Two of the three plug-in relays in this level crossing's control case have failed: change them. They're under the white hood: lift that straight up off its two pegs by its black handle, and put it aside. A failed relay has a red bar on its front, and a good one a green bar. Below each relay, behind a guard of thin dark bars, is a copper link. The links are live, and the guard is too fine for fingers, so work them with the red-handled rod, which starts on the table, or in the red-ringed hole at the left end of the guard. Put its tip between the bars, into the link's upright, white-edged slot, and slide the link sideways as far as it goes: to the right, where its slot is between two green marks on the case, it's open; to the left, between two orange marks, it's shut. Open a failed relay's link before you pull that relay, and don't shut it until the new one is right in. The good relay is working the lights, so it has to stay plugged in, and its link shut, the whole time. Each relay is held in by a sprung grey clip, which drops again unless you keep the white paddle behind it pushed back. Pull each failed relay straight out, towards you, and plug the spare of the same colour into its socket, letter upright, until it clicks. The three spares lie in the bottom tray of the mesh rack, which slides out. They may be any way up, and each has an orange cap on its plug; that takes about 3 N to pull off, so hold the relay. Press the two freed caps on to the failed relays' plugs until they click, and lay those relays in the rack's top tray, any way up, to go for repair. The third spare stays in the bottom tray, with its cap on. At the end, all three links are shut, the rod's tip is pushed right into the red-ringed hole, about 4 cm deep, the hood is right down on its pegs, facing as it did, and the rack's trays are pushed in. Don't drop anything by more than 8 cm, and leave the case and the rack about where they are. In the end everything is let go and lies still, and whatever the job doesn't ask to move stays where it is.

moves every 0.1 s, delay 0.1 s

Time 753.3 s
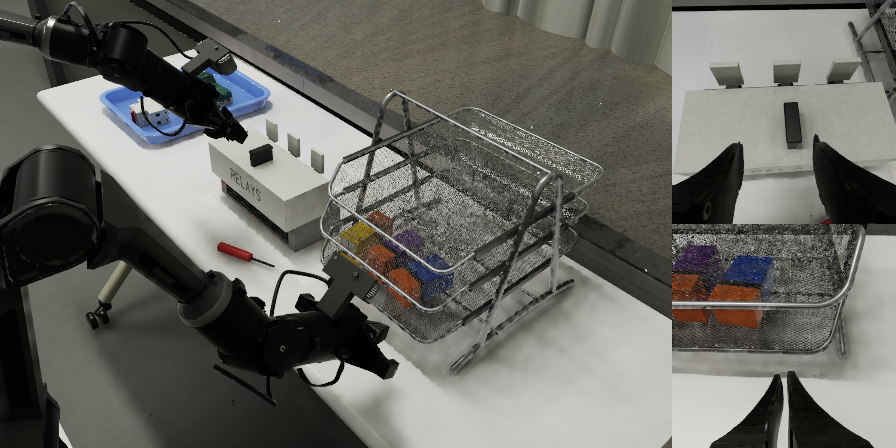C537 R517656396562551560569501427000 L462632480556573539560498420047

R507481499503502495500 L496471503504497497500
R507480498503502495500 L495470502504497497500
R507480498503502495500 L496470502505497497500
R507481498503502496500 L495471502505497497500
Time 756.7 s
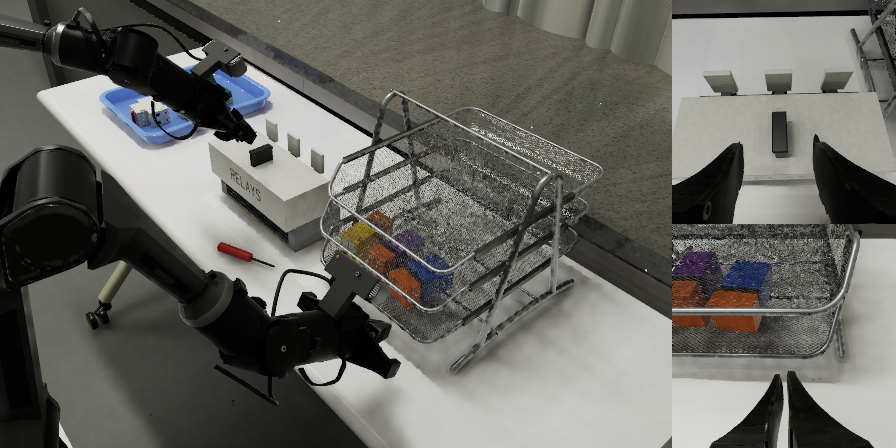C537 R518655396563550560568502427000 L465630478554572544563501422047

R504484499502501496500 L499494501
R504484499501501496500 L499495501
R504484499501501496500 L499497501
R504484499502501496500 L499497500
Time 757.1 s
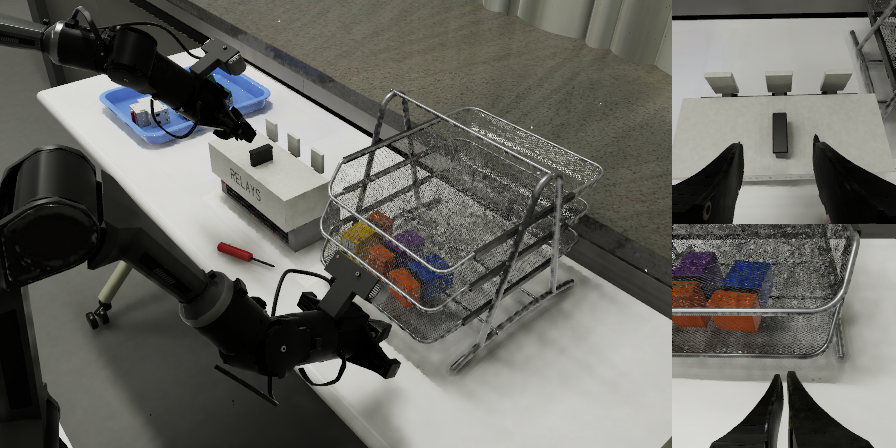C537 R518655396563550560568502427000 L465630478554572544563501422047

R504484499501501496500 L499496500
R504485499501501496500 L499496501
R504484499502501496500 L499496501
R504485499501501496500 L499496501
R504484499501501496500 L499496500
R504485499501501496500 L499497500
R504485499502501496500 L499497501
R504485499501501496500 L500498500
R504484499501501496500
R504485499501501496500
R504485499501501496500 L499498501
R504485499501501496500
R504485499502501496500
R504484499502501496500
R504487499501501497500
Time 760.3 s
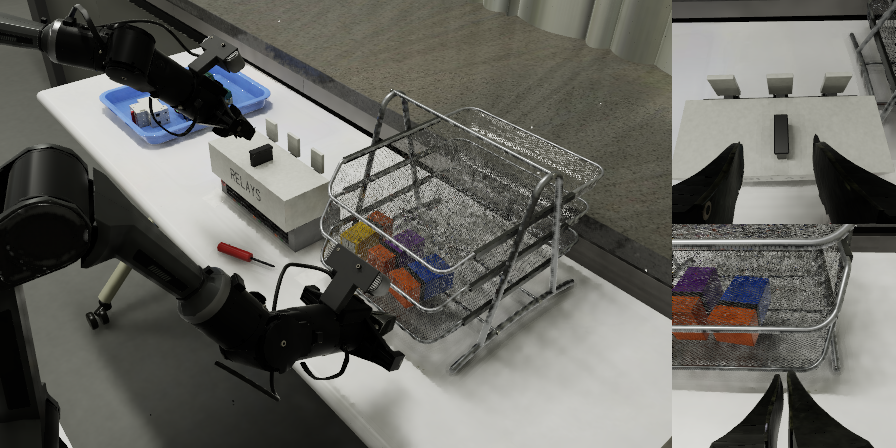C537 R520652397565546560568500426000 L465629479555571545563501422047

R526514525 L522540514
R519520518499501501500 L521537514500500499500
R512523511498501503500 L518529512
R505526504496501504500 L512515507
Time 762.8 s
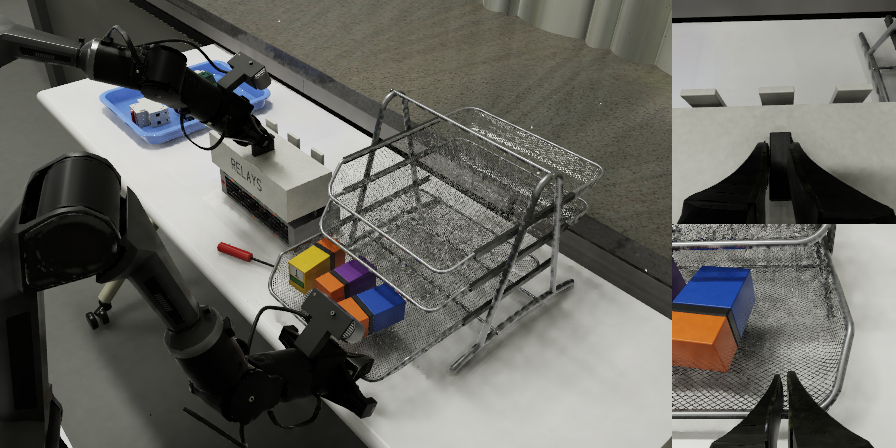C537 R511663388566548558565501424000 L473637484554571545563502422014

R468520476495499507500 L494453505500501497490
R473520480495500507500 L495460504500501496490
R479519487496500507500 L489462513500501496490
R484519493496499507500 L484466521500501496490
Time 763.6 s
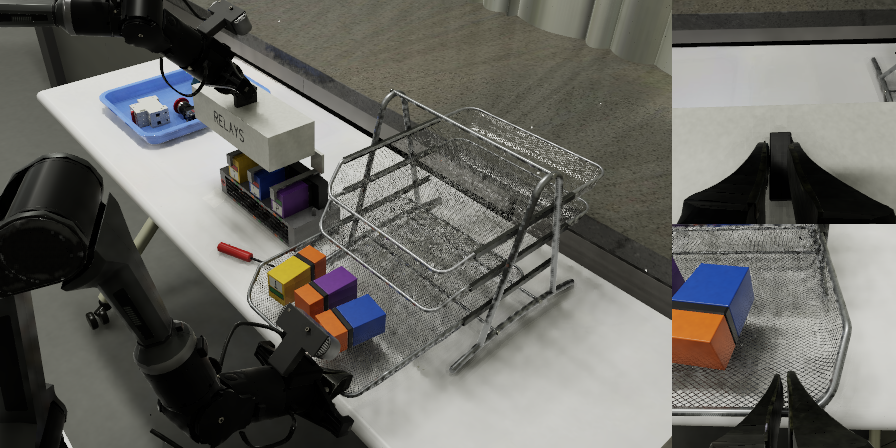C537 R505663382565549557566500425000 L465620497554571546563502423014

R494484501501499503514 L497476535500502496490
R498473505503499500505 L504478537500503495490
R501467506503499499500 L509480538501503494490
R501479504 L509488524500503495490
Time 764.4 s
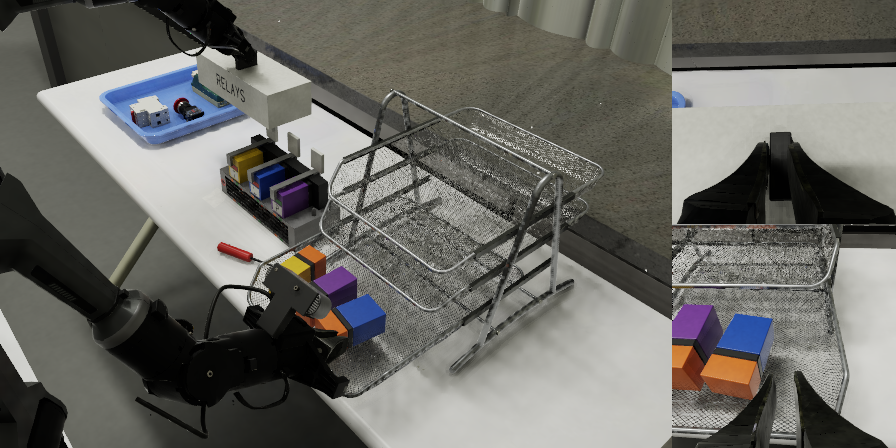C537 R502647386564544563570500429009 L464616521554571545563502422014

R468483527506485500513 L511486533500502494490
R469488524505486501507 L511485525500503493490
R467491524505485501512 L512491521501503493490
R466491525504485501511 L513496520501503492490
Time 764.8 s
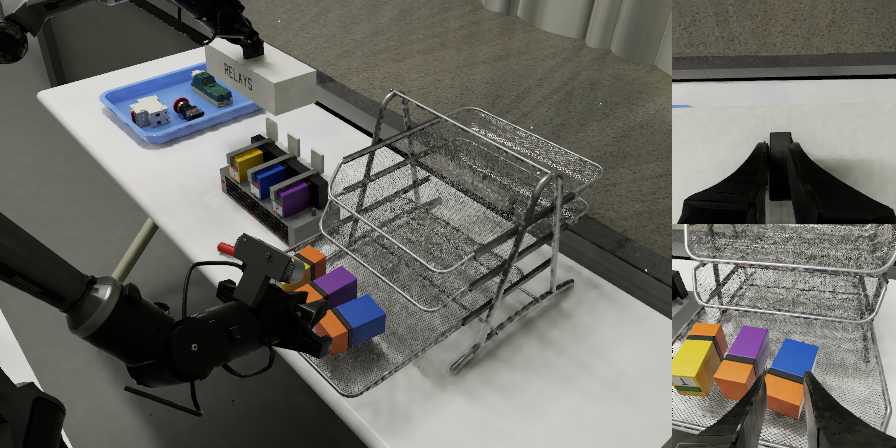C537 R494639393555538574580499440024 L466617534554571545563502423014

R471494521504487502506 L512495516501502492490
R471493521504486503511 L513500511501502491490
R469492523504485503510 L513504507501502490490
R475493519503488503505 L513499502501502490490
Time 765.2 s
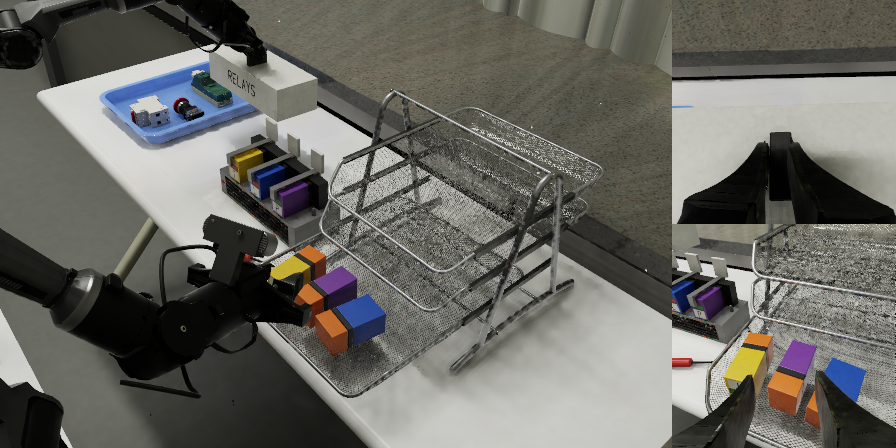C537 R484635401542534584590498455038 L466624540552572545563502423014

R479492518503488503510 L513506499501502490490
R481492517502488503510 L513510498501502490490
R482492517502489503505 L512513498501501490490
R485494514502491503505 L512512499501501489490
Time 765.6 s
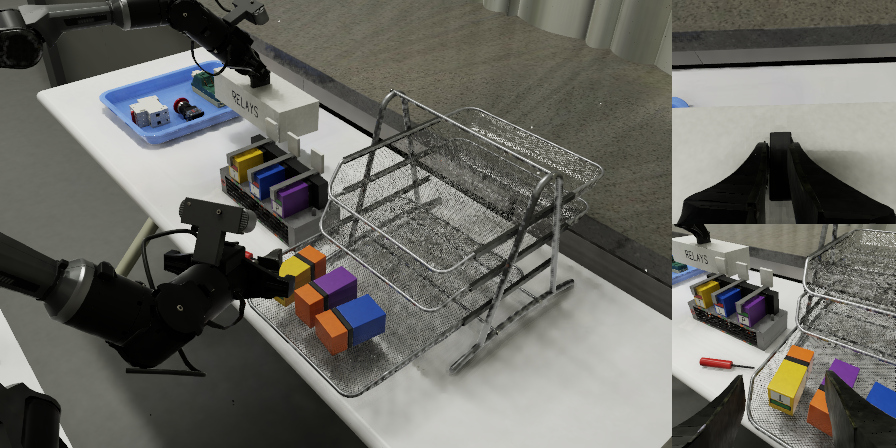C537 R476631407528532590596498471049 L467637541552573544562502422014

R490497511502494503505 L512513500502500489490
R493498509501495504500 L513513500502500489490
R497500506501498504500 L513512500501500490490
R500502504501500504500 L513511501501500491490
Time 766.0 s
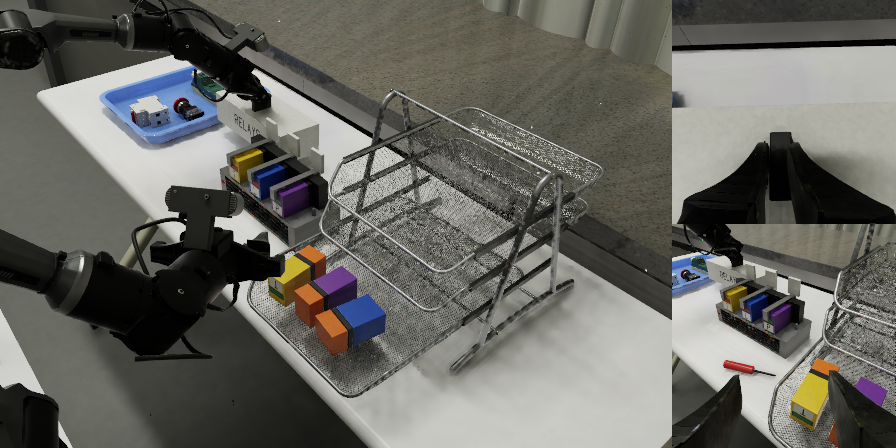C537 R472628410519531593598497481054 L466649541553572544563502422014

R503504502501502505500 L512505500501500491490
R504504501501502505500 L512500500501500490490
R505504501501503505500 L511493499501501491490
R504504501501503504500 L510491498500500492490
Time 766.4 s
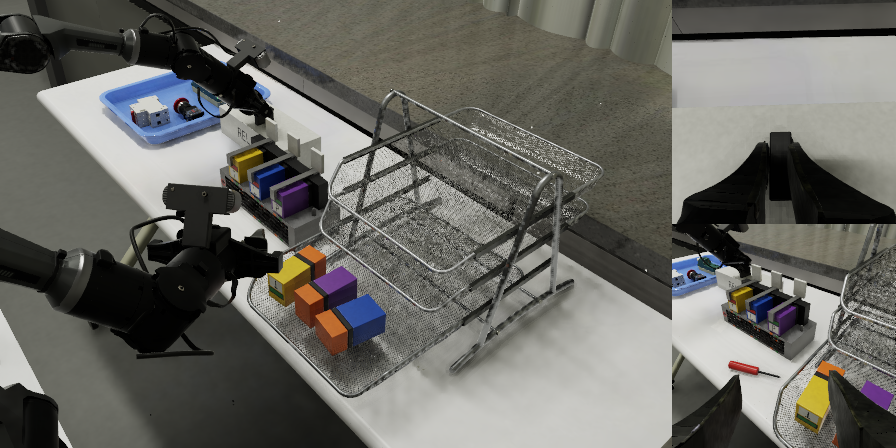C537 R471628411518530594598497483054 L467655542555570545563501422014

R505504501501503504500 L508491498499500494490
R505505501501503505500 L507491498499500494490
R506505501501503505500 L507491498499500494532
R505505501501503505500 L508491497499500494532
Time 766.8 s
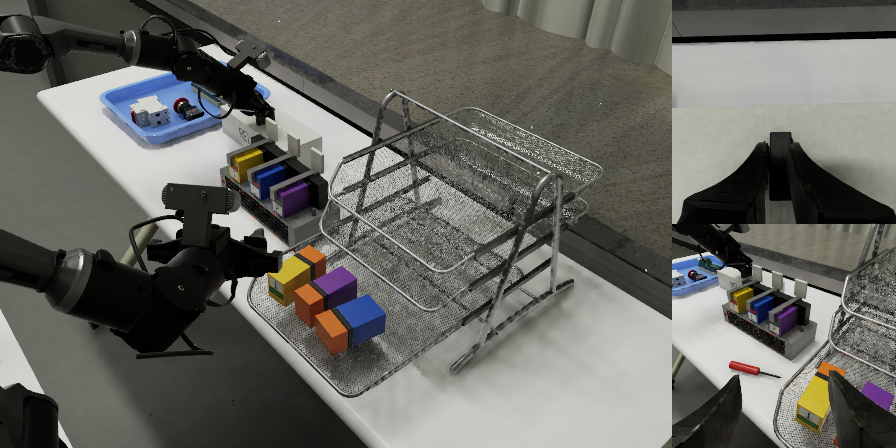C537 R470628411518530594598496483054 L468655542555570546563501422017

R505505501501503505500 L508491497499500494524
R505505501500503505500 L508490497499500494500
R505505501500503505500 L508489498499500494500
R505505501501503505500 L508489498499500494500
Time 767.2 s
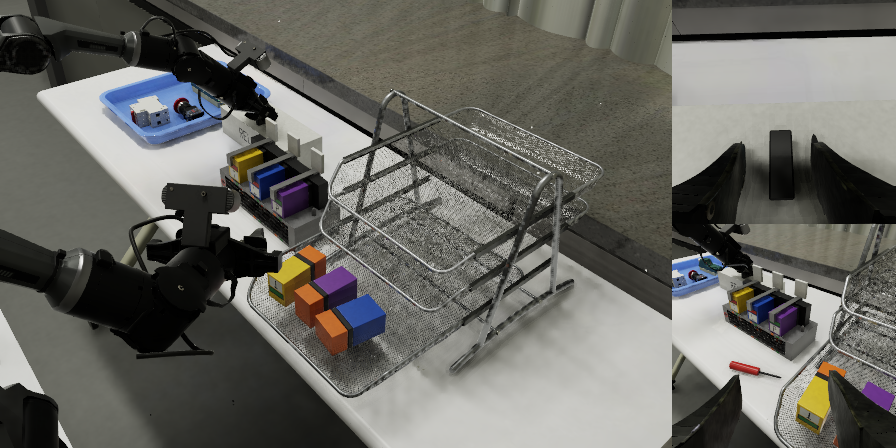C537 R470628411517530594598497483054 L468656542555570546563501422044

R506505501501503504500 L508488497499500494500
R506505501501503504500 L508487497499500493500
R506505501501503504500 L508487498499500493500
R506505501501503504500 L501477494499500494500
R506505501501503504500 L495468490499500494500
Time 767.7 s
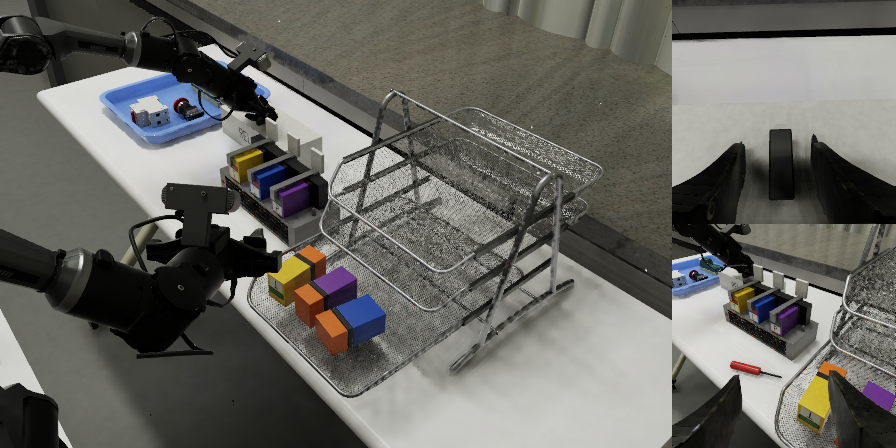C537 R470628411517530594598497483054 L467656542555570545563502422044

R505505501500503504500 L484463483499500494500
R504505501500503504500 L477461478499500494500
R505505501500503504500 L481468480499500494500
R505505500500503504500 L481476479499500493500
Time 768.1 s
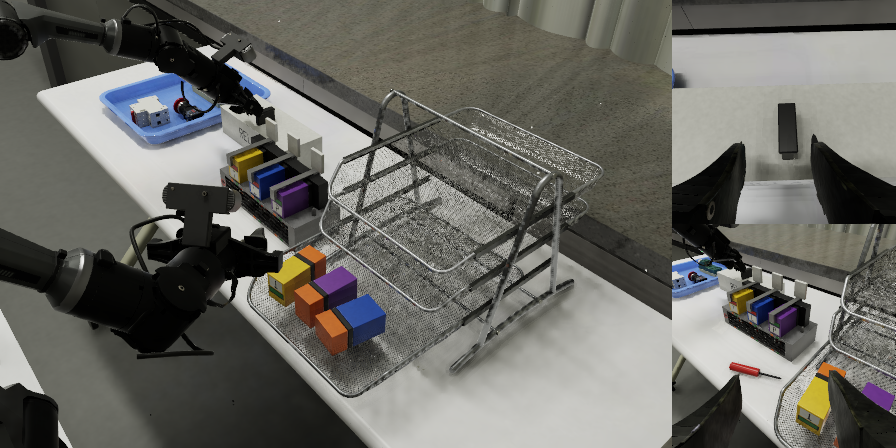C537 R470627411517530594598497483054 L460650538554571545563502422044

R506505500500503504500 L479483475499500494500
R506505500500503504500 L479487474498500494500
R505505500500503504500 L480488470499502494500
R505505501500503504500 L480490467500504494500
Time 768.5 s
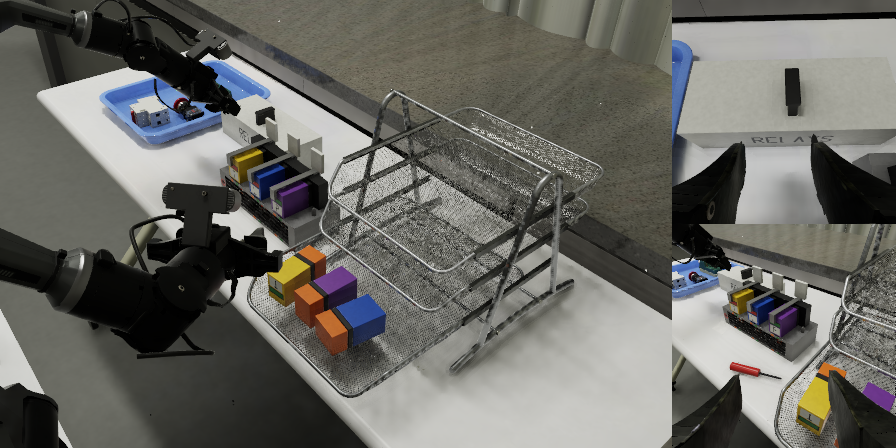C537 R470627411517530594598497483054 L450647531554571545563502422044

R505505501500503504500 L480492465501505495500
R505505500500503504500 L489494460503510494500
R506505500500503504500 L497496456504515493500
R506505500500503504500 L503498464503514494500
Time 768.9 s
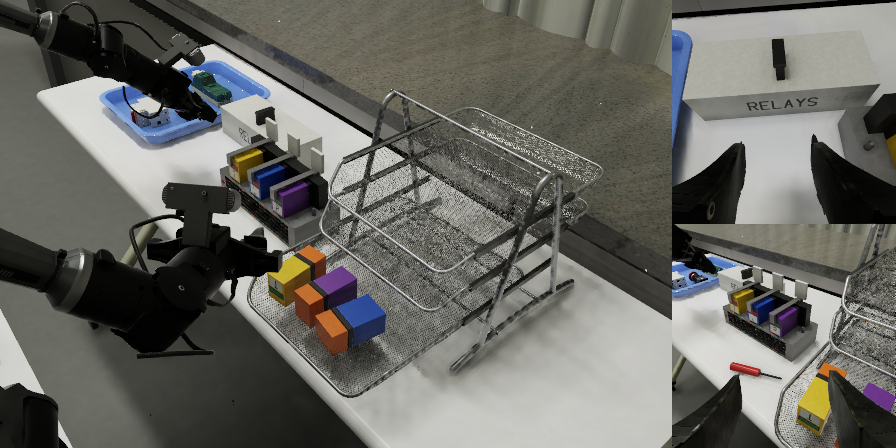C537 R470627411517530594598497483054 L442645521558569544557504418044

R505505500500503504500 L507499463503516493500
R505505501500503504500 L509501460503519493500
R505505501500503504500 L511502454503523493500
R505505500500503504500 L512502451502524493500
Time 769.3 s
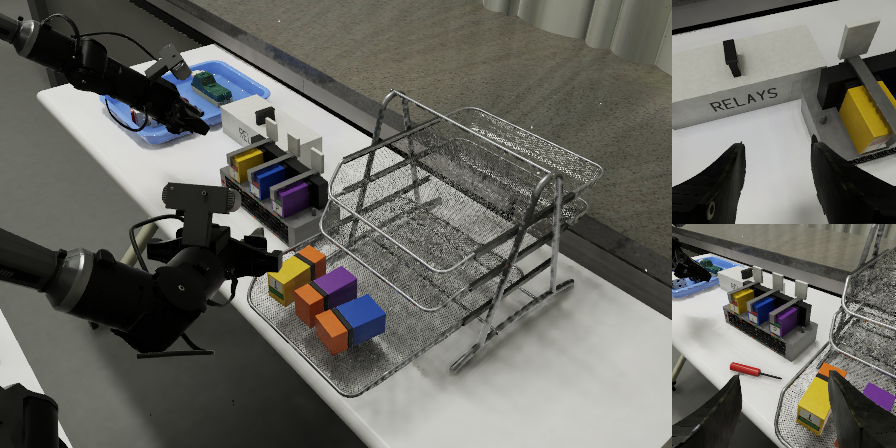C537 R470627411517530594598497483054 L442645510568564535540507409044

R506505500500503504500 L512502450499524492500
R506505500500503504500 L510503450498524493500
R505505500500503504500 L509504451496524493500
R505505500500503504500 L509504451495524494500
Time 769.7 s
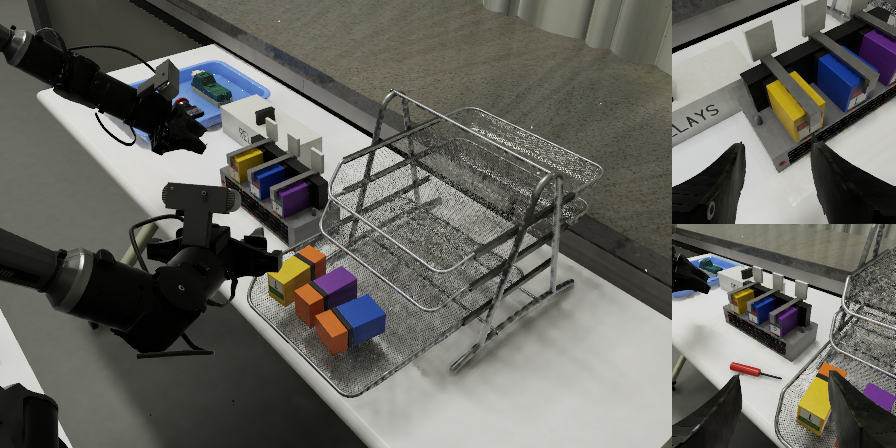C537 R470627411517530594598497483054 L444645495579558516512511401044

R505505500500503504500 L508504452493523494500
R505505501500503504500 L507505452492523496500
R505505501500503504500 L507508454491522497496
R505505500500503503500 L507510455490522498500
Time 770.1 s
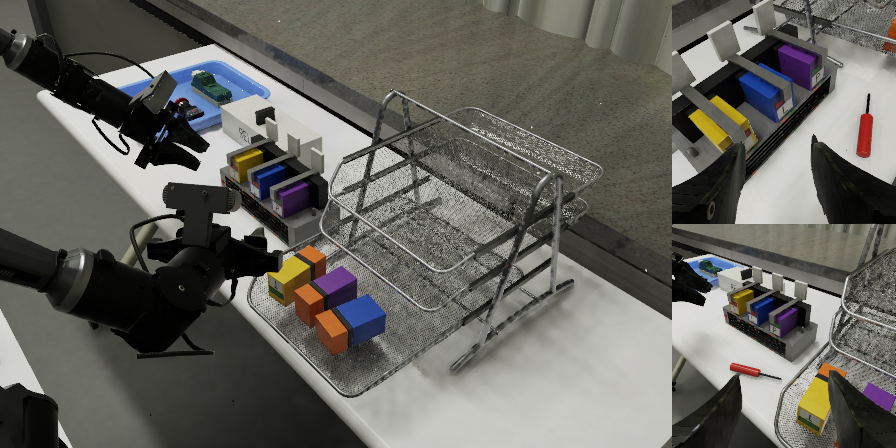C537 R471627411518530594598498482054 L446645481584554492483511402044

R505506499499503503500 L508510456489522498500
R505506499499503503500 L509510458489521498500
R505506499499502503500 L509519469490514499500
R504506500499502503500 L508525480491507499500
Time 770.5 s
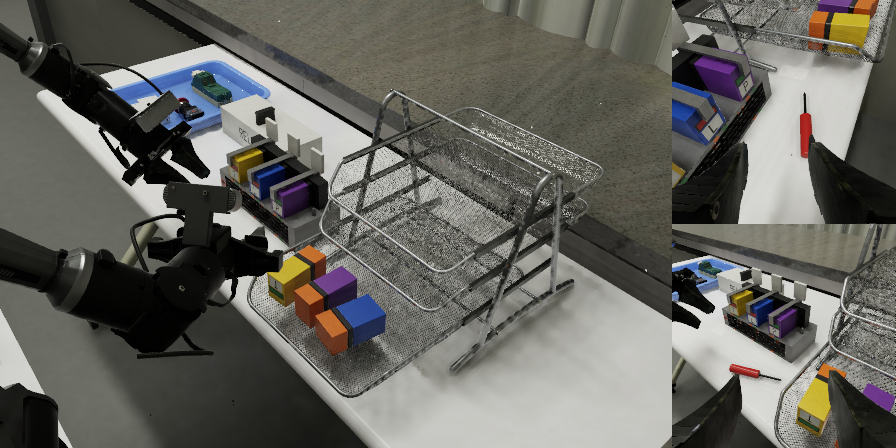C537 R471627411518529594598498482054 L447649467578553466456507410041

R504506500499502503500 L508525489492502499500
R504505500499502503500 L509521493492500498500
R504505500499502503500 L509515495492498498500
R504505500499502503500 L508512496492497498500
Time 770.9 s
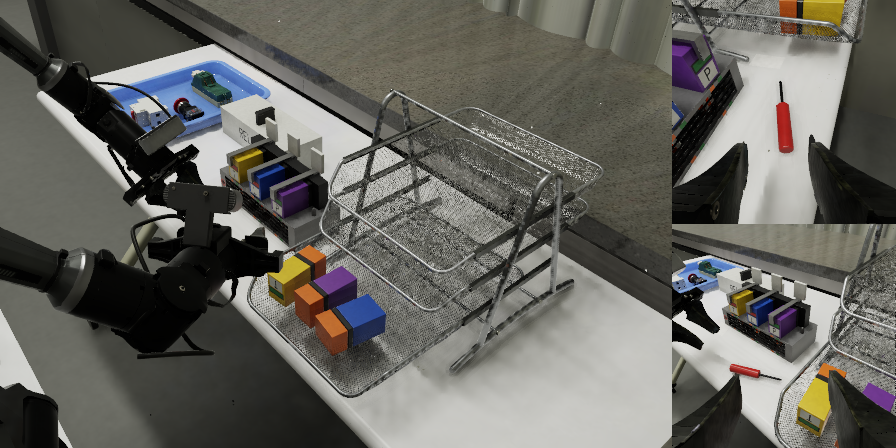C537 R471627411518530594598498482054 L447658463574554459448505414041

R504505500499502503500 L508509497492496498500
R505505499499502503500 L508508497492495498500
R505505499499502502500 L507507498492495498500
R504505500499502502500 L506507498492495498500
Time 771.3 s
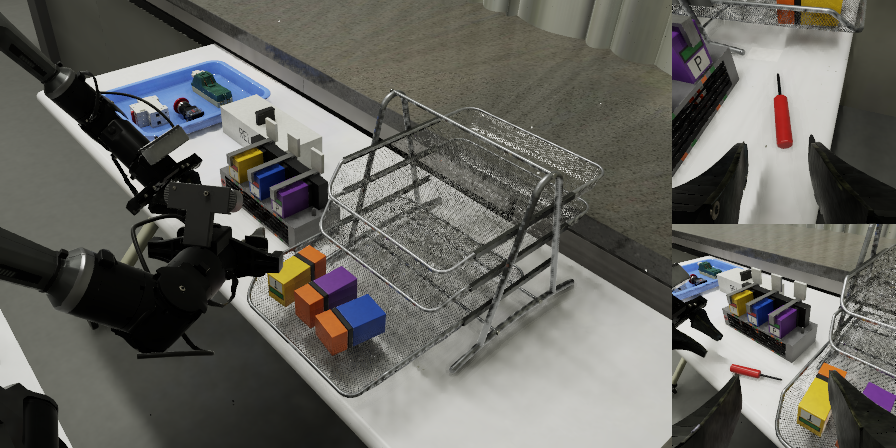C537 R471627411518530594598499482054 L447661463574553458448505415041

R504505500 L506508498492496499500
R504505500499502502500 L506507498492495499500
R504505500499502502500 L506503498492495499500
R504505500499502502500 L506500498492495498500
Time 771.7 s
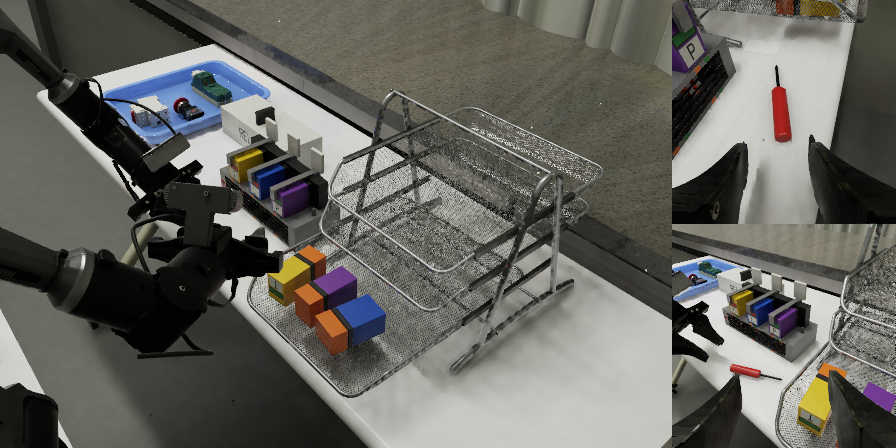C537 R471627411518530594598499482054 L447664463573553458448505415041

R505505499499502502500 L506498498492495498500
R505505499499502502500 L506498497492496498500
R504504500 L505499497492496498500
R503504500 L505499498493495498500
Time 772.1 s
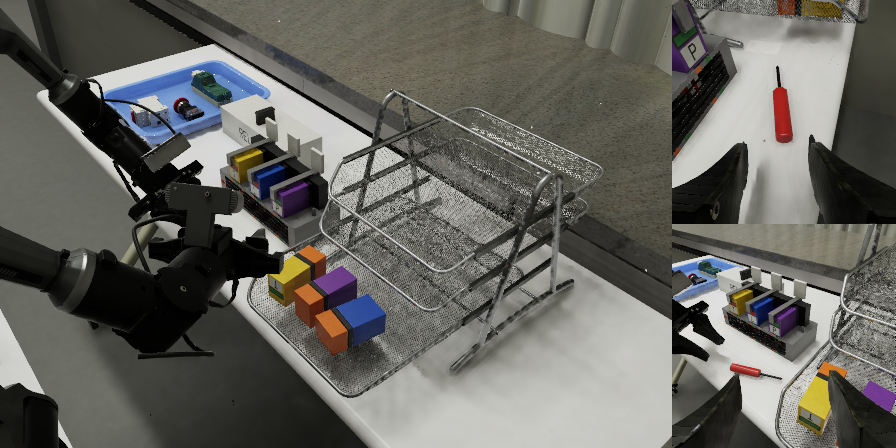C537 R471628411518530594598499482054 L448664463574553458448505415041

R503504500 L505499498493495499500
R504504499 L505499498492495499500
R504504499 L506499498492495499500
R503503500 L506498498493495499500
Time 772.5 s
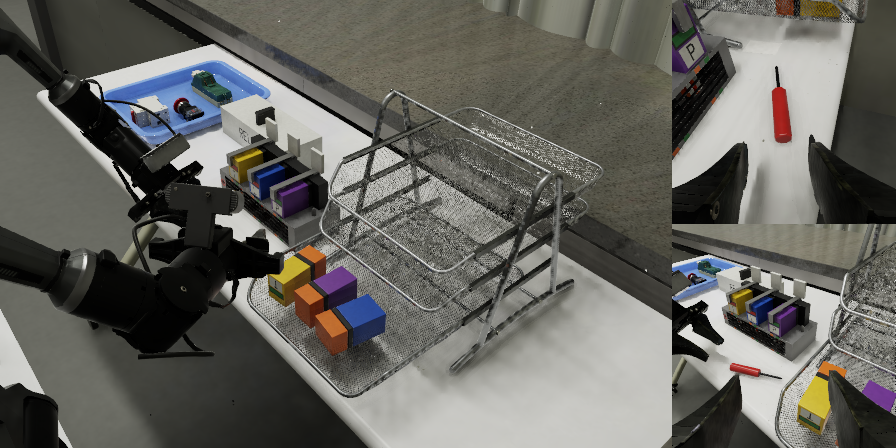C537 R471628411518530594598499482054 L447664463574553458448505415041

R503503500 L506498498493495499500
R503503500 L506499499493495499500
R503503500 L506499499493495499500
R503503500 L506498499493495499500
R503503499 L506498499493495499500
R503503499 L506499499493495499500
R503503500 L506499499493495499500
R503503500 L506498499493495499500
R503503500 L506498499493495499500
R503503499 L506499499493495499500
R503503499 L506499499493495499500
R503503500 L506498499493495499500
R503503500 L506498499493495499500
R503503500 L506498499493495499500
R503503499 L506499499493495499500
R503503499 L506499499493495499500
R503503500 L505498499493496499500
R503503500 L505498499494496499500
R503503500 L505498499494496499500
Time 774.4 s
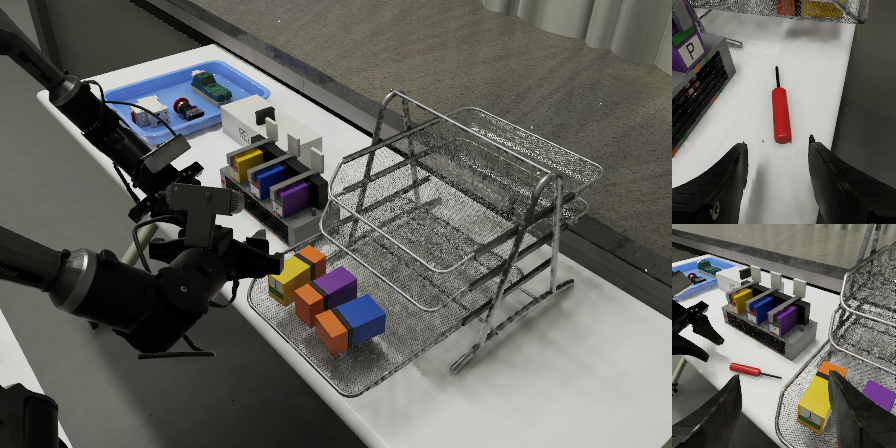C537 R471628411518530594598499482054 L448665463574553458448504415041

R503503499 L505498499494496499500
R503503499 L513500494493495498500
R503503500 L522503489491494498500
R503503500 L520501491493495498500
R503503500 L520500492494495497500
R503503499 L520499493495495497500
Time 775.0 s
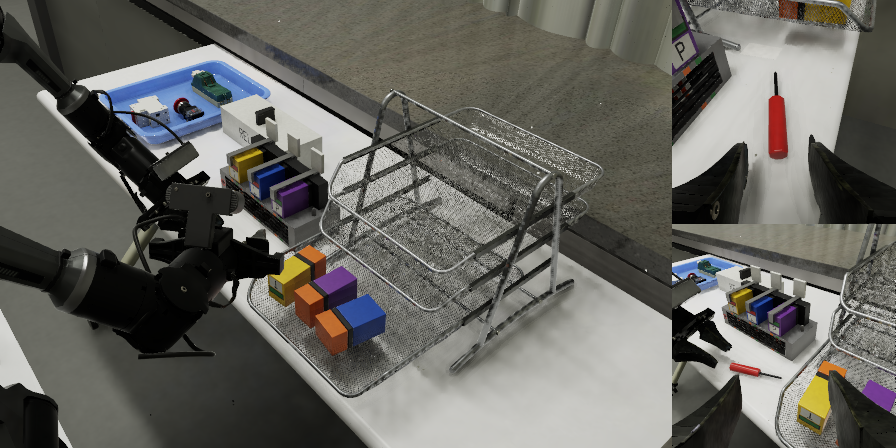C537 R471628411518530594598499482054 L452667460575551457451500413041

R503503499 L520500493496495497500
R503503500 L518499494496495497500
R503503500 L513498498497496498500
R503503500 L512498500498496498500
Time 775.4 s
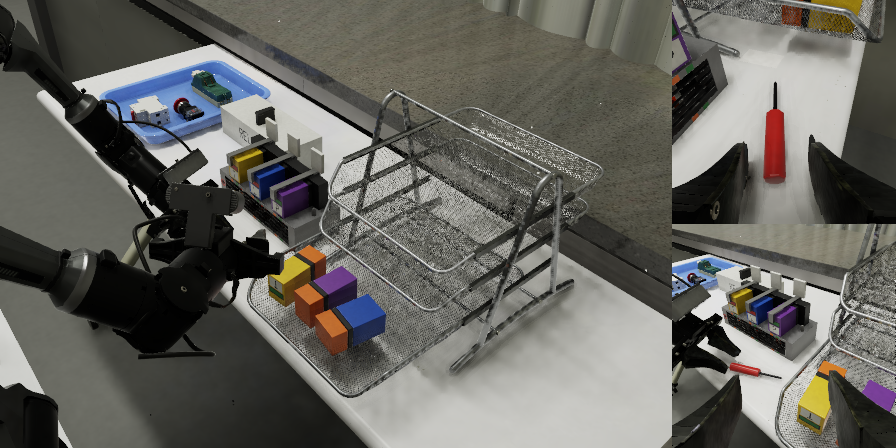C537 R471628411518530594598499482054 L456668457576549458453497412041

R503503499 L512499500498497498500
R503503499 L512500499498497498500
R503503500 L512500498498497498500
R503503500 L512500498498497497500
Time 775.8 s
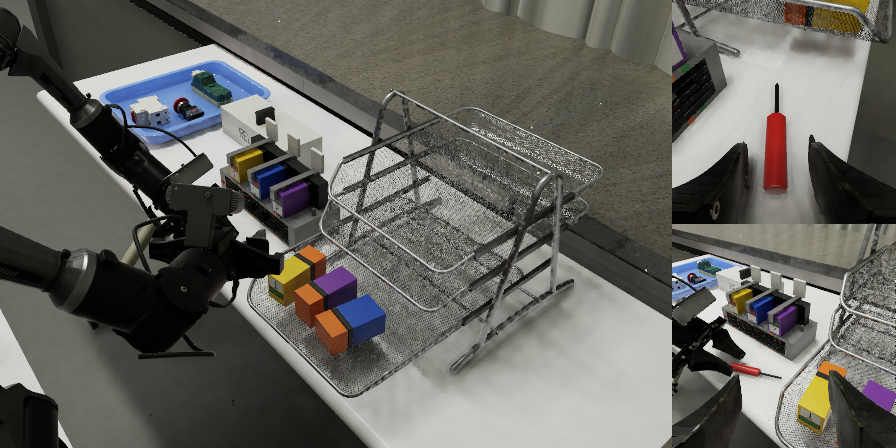C537 R471628411518530594598499482054 L458670456577549458454497411041

R503503500 L510498500498497497500
R503503499 L508496501498497497500
R503503499 L507494501498498497500
R503503500 L506493501498498497500
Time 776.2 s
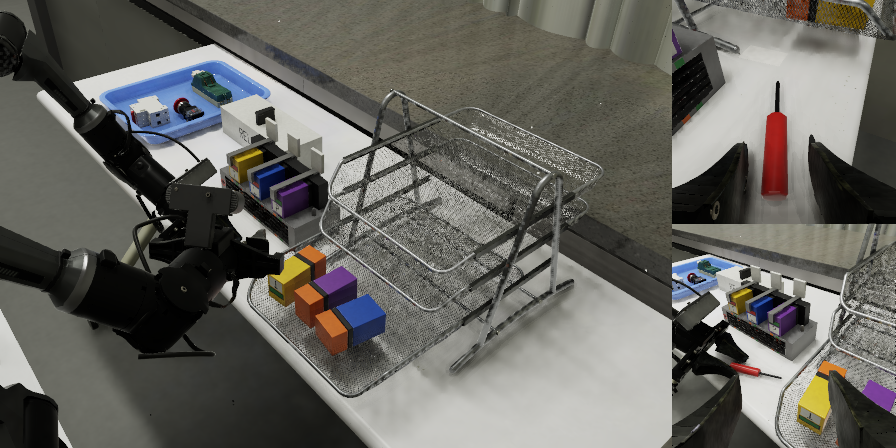C537 R471628411518530594598499482054 L459671455577549459455496411041

R503503500 L506493501498498497500
R503503500 L506493501498498497500
R503503500 L506493501498498497500
R503503500 L506492501499498497500
R503503499 L506492501499498497500
R504503499 L505493500499499498500
R503503499 L504494500
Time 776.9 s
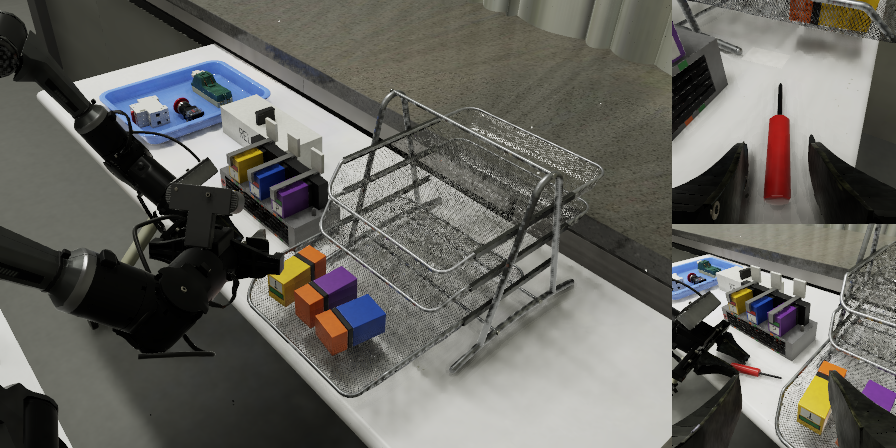C537 R471628411518530594598499482054 L460671455578548460456496410041

R503503500 L503494501
R503503500 L503495501
R503503500 L503495500
R503503500 L503495500
R503503500 L502495500
R503502500 L503495500
R502502499 L503495500
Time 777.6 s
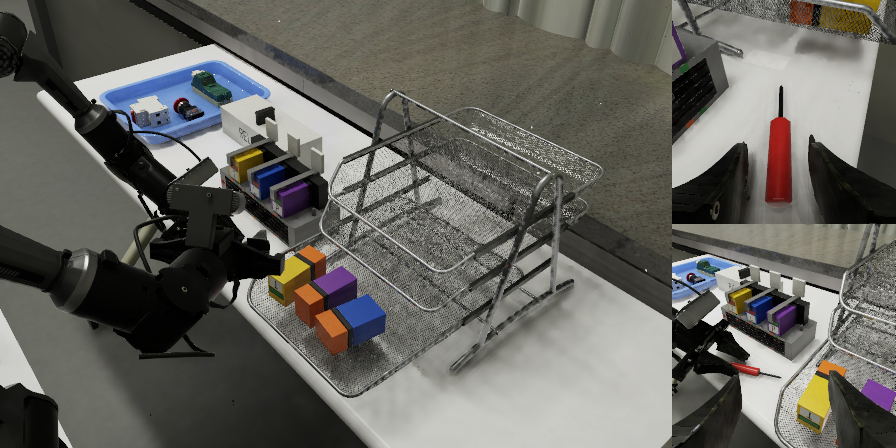C537 R471628411518530594598500481054 L460671455578548460456497410041

R502502499 L502495501
R502502500 L502495500
R502502500 L502495500
R502502500 L502495500
R502502500 L503495500
R502502500 L503495500
R502502499 L502496500
R502502499 L502496500
R502502500 L502498500
R501502500 L502501500500500498500
R502502500 L502504500501500498500
R502502500 L502506500502501499500
R502502500 L502505500
R502502500 L502505500501501498500
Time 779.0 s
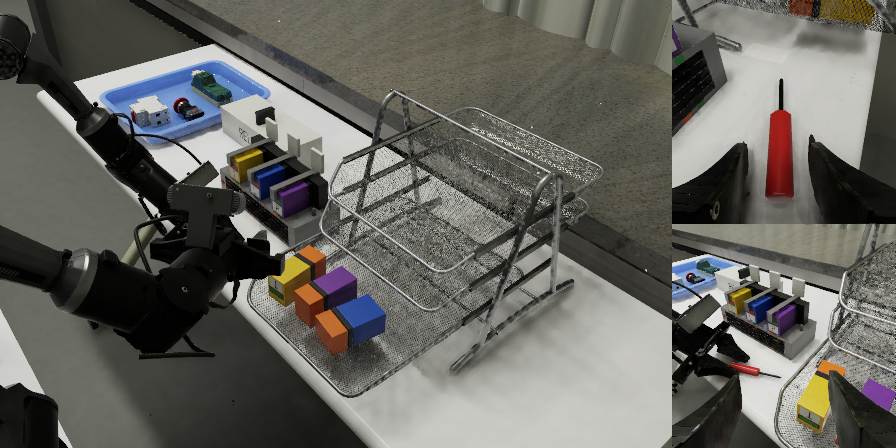C537 R471628411518530594598500481054 L460673456578549460455498411041

R502502499 L502503500
R502502499
R502502500 L502499500
R501502500 L501499500
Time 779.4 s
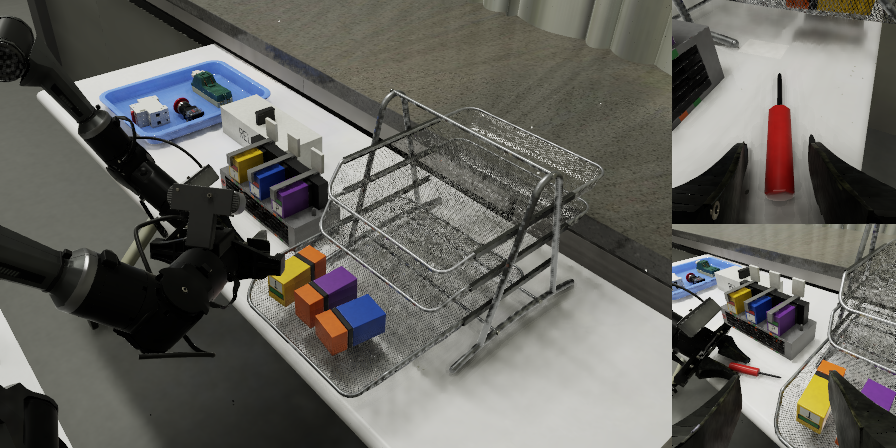C537 R471628411518530594598500481054 L460674455577549460454500411041

R502502500 L501498500
R502502500
R502502500
R502502499
R502502499
R502502500
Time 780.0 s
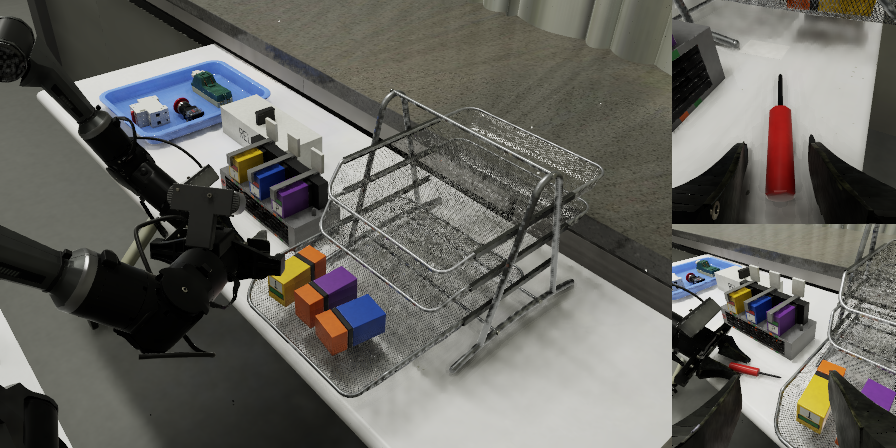C537 R471628411518530594598500481054 L460674456578548460454500411041

hold
R501502500
R502502500
R502502499
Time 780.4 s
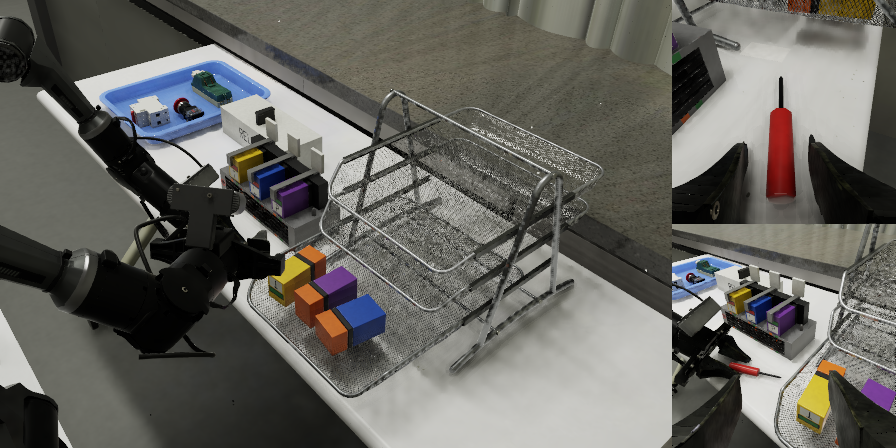C537 R471628411518530594598500481054 L460674455578548460454500411041

R502502499
R502502500
R501502500
R501502500
R502502500
R502502499
R502502499
R502502500
R501502500
R501502500
R502502500
R502502500
R502502499 L500499499
R502502499 L500499499500500500460
R502502500 L500499499500500500460
R501502500 L500498500500500500475
R501502500 L500498499500500500486
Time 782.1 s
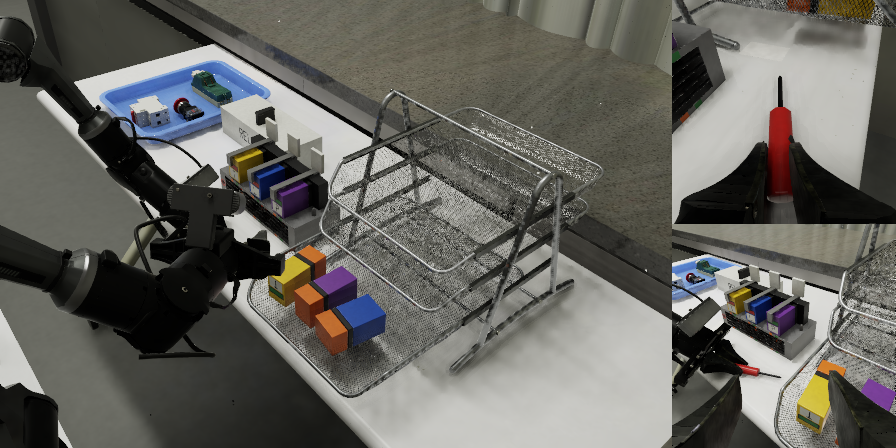C537 R471628411518530594598500481054 L460674455578548460454500411015

R502502500 L500499500500500500486
R502502500 L500499500500500500486
R502502499
R502502499
R502502500
R501502500
R501502500 L495488502
R502502500 L490477504
R502502500 L486469506498495499490
R502502499 L483467508496491499490
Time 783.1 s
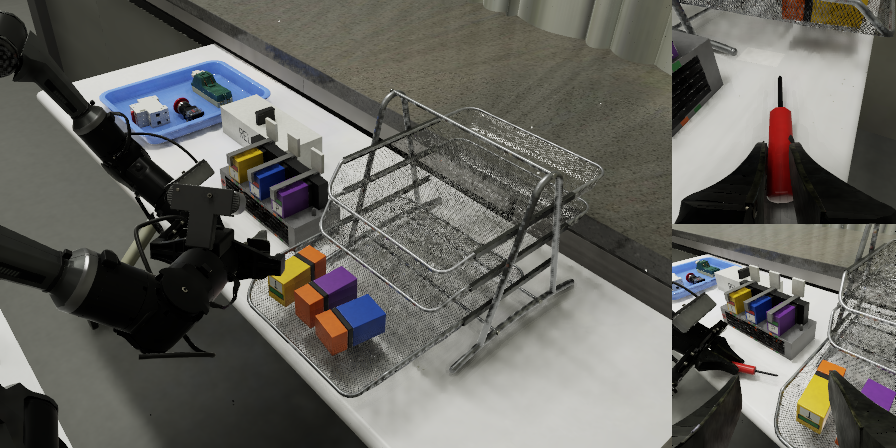C537 R471628411518530594598500481054 L458670455578547459454499411015

R502502499 L485479508494484499490
R502502500 L488490507492479499490
L490497506494476498490
R501502500 L490499503497476497490
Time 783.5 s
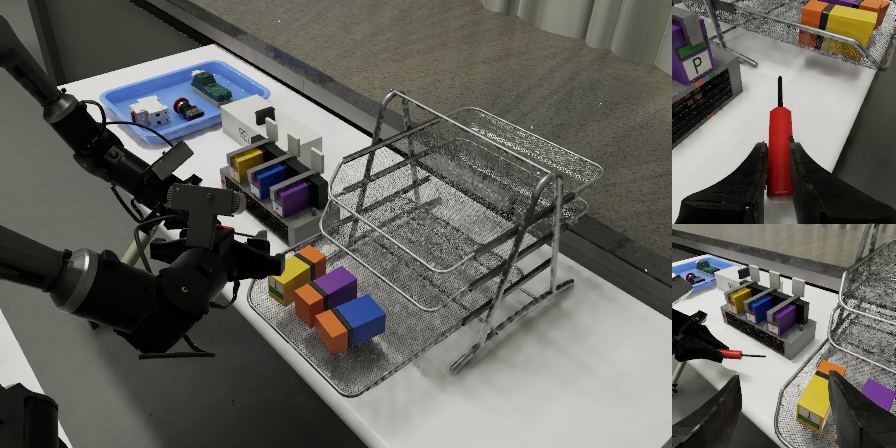C537 R471628411518530594598500481054 L453663457585544471471493405015

R502502500 L491497502500477497490
R502502500 L492495502501478496490
R502502499 L491495502503479496490
R502502499 L491495502504480497490
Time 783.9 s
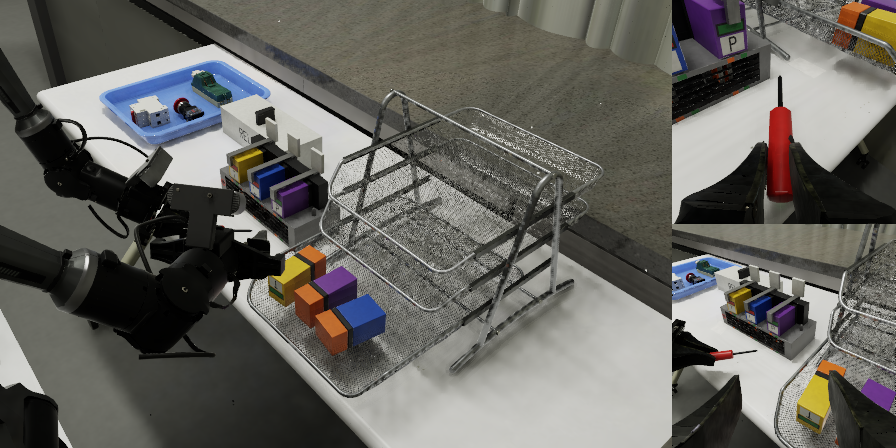C537 R471628411518530594598500481054 L448664457590544494497492400015

R502502500 L490496501505480498490
R501502500 L490496501506480498490
R501502500 L490497500506480499490
R502502500 L490497500506480500490
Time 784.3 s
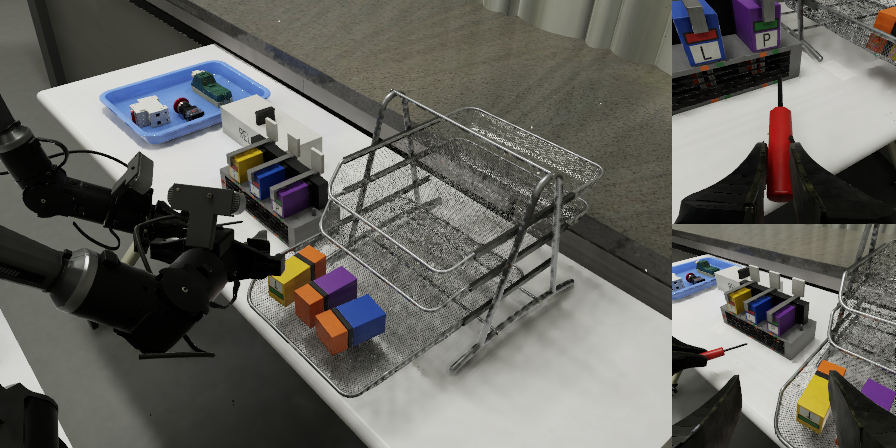C537 R471628411518530594598500481054 L444664458588543519522497402015

R502502499 L490497500504479501490
R502502499 L492496499502479501490
R502502500 L492498499500479502490
R501502500 L493500498498479503490
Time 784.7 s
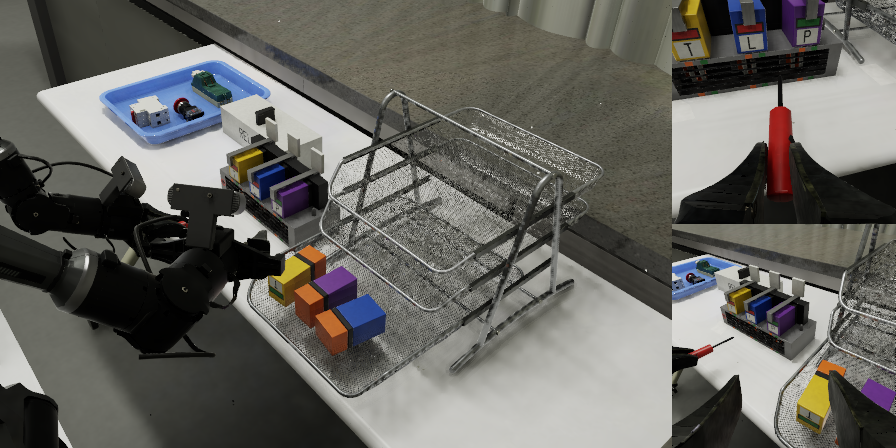C537 R471628411518530594598500481054 L439662458579544542547500412015

R501502500 L503508503499486503490
R502502500 L511515507500492502490
R502502500 L516518508502498502490
R502502499 L517516507503500501490
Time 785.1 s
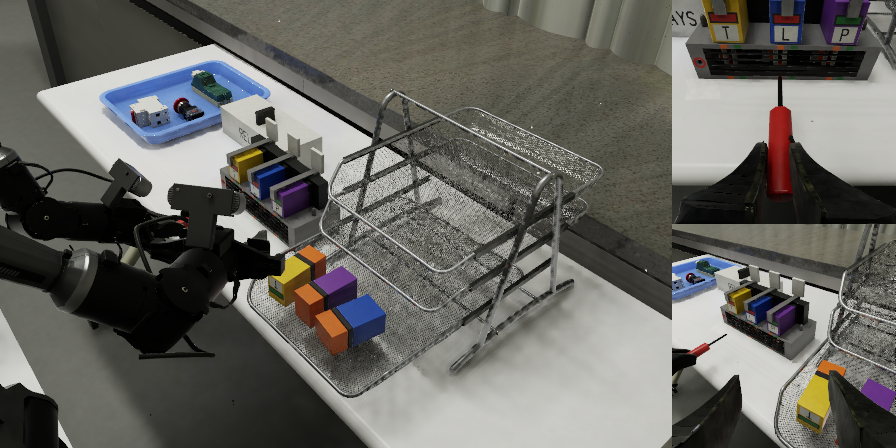C537 R471628411518530594598500481054 L439664460569547555564497423015

R502502499 L514512504
R502502500 L514508503502503500490
R501502500 L514505503502504500490
R501502500 L515503502502505500490
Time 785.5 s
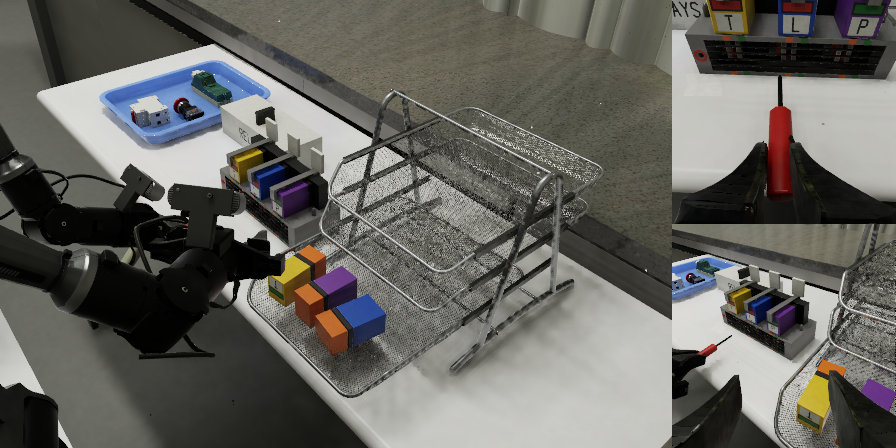C537 R471628411518530594598500481054 L441667463566547558567498426015

R502502500 L515504500502506501490
R502502500 L515505499503506501490
R502502499 L515505499503507501490
R502502499 L513505498503507501490
